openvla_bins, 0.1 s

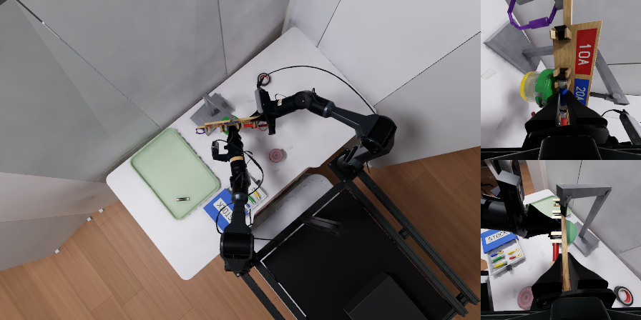R 51 -160 1083, -74 20 64, -15 -98 12, 8. L -34 -120 1099, -15 -89 44, 3 -45 -89, 12. Camera 1284, 0 -14 -99

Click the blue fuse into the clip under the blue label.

128 129 129 126 128 128 0 130 133 126 127 128 127 64
